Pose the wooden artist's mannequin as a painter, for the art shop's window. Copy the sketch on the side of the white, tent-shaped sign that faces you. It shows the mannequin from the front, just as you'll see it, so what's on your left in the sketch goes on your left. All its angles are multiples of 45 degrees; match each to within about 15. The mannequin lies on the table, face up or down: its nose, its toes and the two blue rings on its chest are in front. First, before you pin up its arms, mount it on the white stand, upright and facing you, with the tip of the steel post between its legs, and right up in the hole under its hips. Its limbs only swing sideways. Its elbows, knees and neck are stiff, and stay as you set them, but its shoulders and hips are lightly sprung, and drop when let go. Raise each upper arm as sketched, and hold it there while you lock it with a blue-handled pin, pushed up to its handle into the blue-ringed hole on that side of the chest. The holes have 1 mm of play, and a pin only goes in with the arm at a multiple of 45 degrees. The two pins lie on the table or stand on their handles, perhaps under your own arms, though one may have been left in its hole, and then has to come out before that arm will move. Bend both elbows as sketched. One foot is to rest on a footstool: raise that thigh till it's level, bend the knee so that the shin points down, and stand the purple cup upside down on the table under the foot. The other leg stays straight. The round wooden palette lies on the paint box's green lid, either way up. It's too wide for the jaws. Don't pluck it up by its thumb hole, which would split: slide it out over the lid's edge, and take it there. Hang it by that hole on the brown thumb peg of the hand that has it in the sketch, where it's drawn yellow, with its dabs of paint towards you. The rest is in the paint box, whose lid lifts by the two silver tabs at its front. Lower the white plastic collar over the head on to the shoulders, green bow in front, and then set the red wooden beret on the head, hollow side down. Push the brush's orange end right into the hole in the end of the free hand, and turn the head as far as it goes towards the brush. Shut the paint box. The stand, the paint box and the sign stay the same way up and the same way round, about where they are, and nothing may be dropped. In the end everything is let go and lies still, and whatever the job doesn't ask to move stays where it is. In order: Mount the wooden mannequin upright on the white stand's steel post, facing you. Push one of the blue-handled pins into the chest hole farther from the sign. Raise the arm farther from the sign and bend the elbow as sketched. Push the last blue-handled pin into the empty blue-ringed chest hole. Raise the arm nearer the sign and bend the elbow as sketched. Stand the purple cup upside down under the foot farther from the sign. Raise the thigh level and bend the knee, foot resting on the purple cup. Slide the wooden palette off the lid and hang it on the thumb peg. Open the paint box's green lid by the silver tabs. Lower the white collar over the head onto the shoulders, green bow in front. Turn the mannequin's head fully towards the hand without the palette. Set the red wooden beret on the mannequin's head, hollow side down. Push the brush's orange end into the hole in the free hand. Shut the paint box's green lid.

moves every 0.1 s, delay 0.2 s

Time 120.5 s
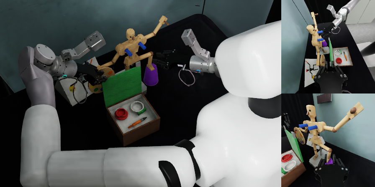C552 R514744489411525539539493592026e642699437 L471722445559571539546511412022e447675337

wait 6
L493490494500500501500
L486480489500501502500
L497477490501509510500
L512480494503517518500
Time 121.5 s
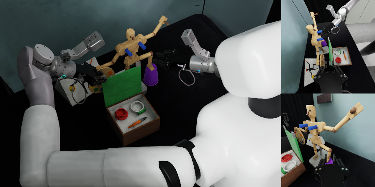C552 R514744489411525539539493592026e642699437 L470721443559571538545510411023e447674337

L524490496503521520500e498475509
L525500497503521520500e499474510
L523510496503521521500
L525513496503521521500
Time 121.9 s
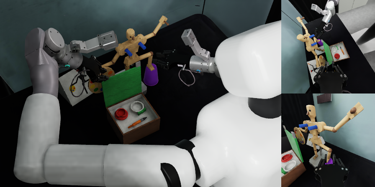C552 R514744489411525539539493592026e642699437 L474716440548583528520521404023e446668339

L526517496502521521500
L527518496502521520500e503481515
L527522496503521520505e504478516
L523523495503521521505
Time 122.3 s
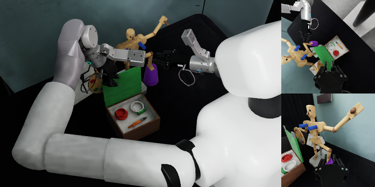C552 R514744489411525539539493592026e642699437 L483723438527594520484525405023e447663344

L525527494502521520507
L526530495502521520505
L527536495501521520508e514485534
L528540494501521520506e519484540
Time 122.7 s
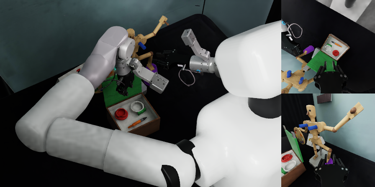C552 R514744489411525539539493592026e642699437 L492734436503598520450519416029e450657353

L522543494502520521509
L523546494501519518507
L516530494499511509500
L507511496499503502500e507498510
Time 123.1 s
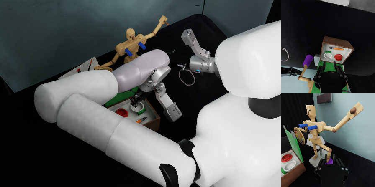C552 R514744489411525539539493592026e642699437 L501750435481595526425502434039e456654367

Le502494502
L499498501
hold
hold
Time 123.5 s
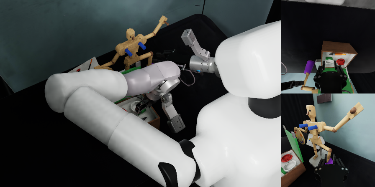C552 R514744489411525539539493592026e642699437 L503756434478594526421498439041e460655373

hold
L501502499500501500500
L502505498
L501510499
L499512501e506496507
L498511502e506494507
L496507503
